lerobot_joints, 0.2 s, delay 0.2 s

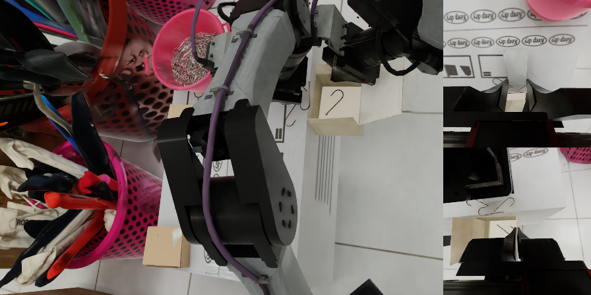R joints 12 112 25 50 -30 -11, 332 -70 -28, 59 63 -51, 67 -73 -12, 2. L joints -39 125 92 -55 -33 -83, 359 9 22, 37 41 -84, 71 -71 -4, 42. Camera 0 5 697, 46 20 -86, -55 -70 -46
{"right_j1.pos": 11.9, "right_j2.pos": 111.5, "right_j3.pos": 25.3, "right_j4.pos": 50.4, "right_j5.pos": -29.6, "right_j6.pos": -11.5, "right_grip.pos": 2, "left_j1.pos": -39.3, "left_j2.pos": 125.1, "left_j3.pos": 91.7, "left_j4.pos": -55.0, "left_j5.pos": -33.3, "left_j6.pos": -83.1, "left_grip.pos": 48}

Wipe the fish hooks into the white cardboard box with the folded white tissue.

{"right_j1.pos": 11.9, "right_j2.pos": 111.5, "right_j3.pos": 25.3, "right_j4.pos": 50.4, "right_j5.pos": -29.6, "right_j6.pos": -11.5, "right_grip.pos": 0, "left_j1.pos": -40.6, "left_j2.pos": 121.7, "left_j3.pos": 87.9, "left_j4.pos": -55.4, "left_j5.pos": -25.7, "left_j6.pos": -83.0, "left_grip.pos": 0}
